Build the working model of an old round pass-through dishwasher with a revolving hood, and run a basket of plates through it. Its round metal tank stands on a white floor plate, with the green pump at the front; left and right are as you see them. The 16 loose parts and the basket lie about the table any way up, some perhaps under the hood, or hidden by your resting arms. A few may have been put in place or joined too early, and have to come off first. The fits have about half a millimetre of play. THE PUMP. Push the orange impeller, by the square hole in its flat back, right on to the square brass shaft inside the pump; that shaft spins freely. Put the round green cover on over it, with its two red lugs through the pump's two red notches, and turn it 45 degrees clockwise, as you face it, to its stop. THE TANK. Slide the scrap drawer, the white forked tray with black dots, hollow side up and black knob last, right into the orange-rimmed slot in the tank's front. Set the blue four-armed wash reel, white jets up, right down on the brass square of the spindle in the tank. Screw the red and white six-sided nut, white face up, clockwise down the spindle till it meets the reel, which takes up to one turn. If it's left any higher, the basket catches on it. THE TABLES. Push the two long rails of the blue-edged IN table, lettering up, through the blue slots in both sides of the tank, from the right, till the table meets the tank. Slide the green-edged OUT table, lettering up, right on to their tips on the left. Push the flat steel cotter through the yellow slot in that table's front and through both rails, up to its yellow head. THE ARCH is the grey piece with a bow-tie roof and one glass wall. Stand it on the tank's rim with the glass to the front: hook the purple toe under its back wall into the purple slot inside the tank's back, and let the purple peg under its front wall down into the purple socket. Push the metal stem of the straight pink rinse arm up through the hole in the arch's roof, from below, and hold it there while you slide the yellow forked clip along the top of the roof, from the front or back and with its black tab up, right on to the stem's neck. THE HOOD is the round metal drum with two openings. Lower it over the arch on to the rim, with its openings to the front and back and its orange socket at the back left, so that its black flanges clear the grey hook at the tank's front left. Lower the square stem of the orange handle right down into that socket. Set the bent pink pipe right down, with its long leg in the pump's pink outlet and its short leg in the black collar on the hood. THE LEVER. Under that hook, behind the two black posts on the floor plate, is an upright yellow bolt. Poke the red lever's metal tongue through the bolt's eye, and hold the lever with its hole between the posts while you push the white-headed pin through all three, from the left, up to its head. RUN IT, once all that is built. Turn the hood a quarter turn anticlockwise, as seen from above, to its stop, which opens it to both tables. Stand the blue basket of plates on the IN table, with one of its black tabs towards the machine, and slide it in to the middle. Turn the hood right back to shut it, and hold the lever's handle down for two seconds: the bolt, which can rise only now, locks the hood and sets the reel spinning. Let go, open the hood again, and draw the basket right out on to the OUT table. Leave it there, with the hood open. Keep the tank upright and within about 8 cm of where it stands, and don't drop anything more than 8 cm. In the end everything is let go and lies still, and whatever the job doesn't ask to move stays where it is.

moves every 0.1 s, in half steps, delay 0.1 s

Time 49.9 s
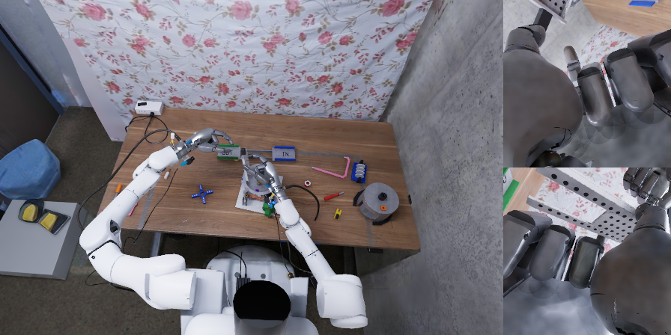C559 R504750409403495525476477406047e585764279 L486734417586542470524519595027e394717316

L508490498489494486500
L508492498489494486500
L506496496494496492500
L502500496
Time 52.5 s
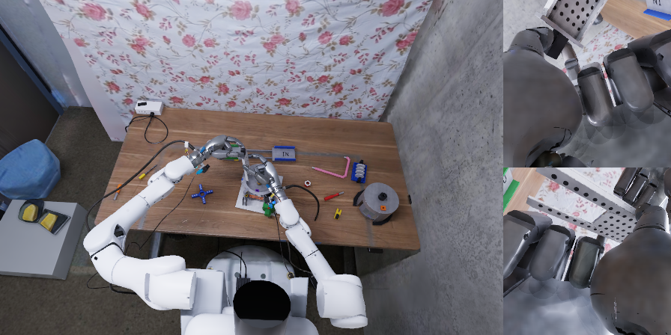C559 R504750409403495525476477406047e585764279 L500737413590532471521525594011e395721315

L502500500500502500492
hold
hold
hold
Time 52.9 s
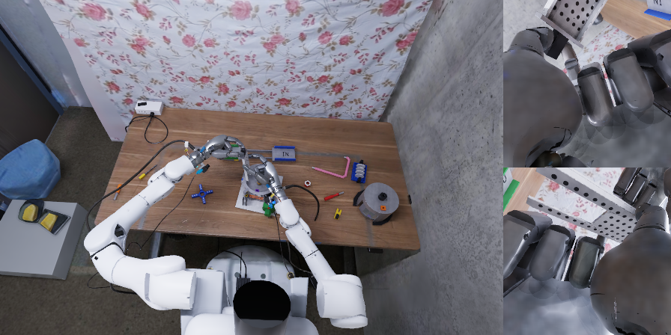C559 R504750409403495526476477406047e585764279 L500737413590531471522525594011e396721315

hold
R500500500500500500521
R498500500500500500521
R498500498500500500515
hold
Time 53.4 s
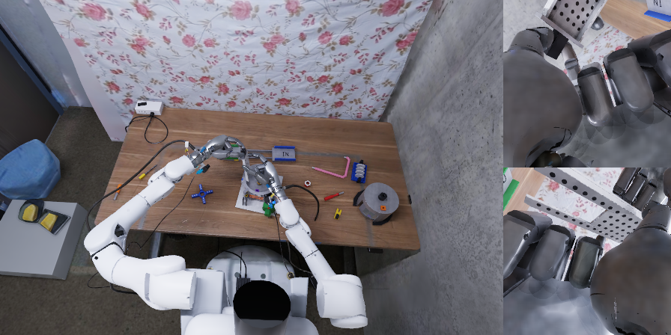C559 R504750409403495526476477406061e585764279 L500737413590532470522525594011e396721315

hold
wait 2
R520504495
R536504490
R542506492
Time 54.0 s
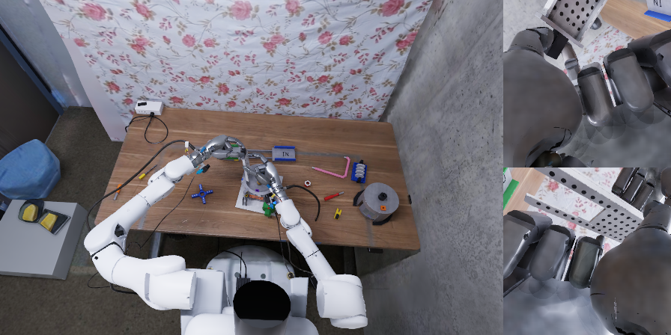C559 R506750408403495525476477405062e586763278 L500737413590532470522525594011e396721315

R526502495
R520502495
R520502493
R522504495
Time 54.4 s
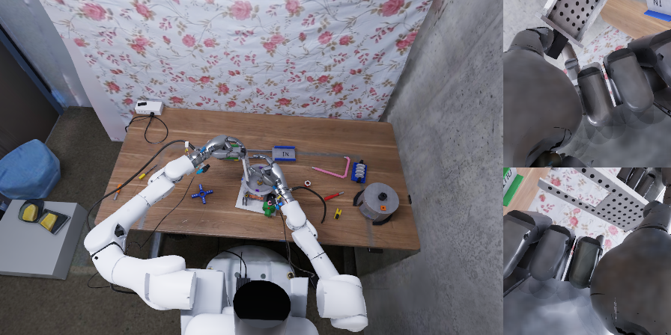C559 R511750407403495526476477406062e589763276 L500737413590532470522525594011e396721315

R520502495
R518502495
R516502495
R516502497
